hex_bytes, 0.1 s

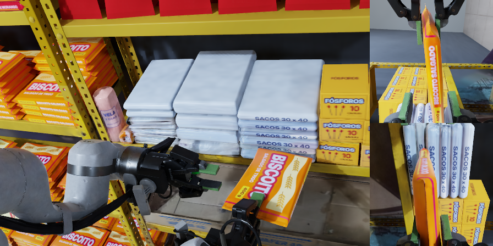R 8 663 542, 43 11 90, 4 -99 10, 25. L -74 668 633, 92 0 -39, -4 99 -10, 42. Camera 1042, -13 62 78, 98 20 0

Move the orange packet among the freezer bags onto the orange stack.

800800800800800800FED7F58038197FD80B8018A0
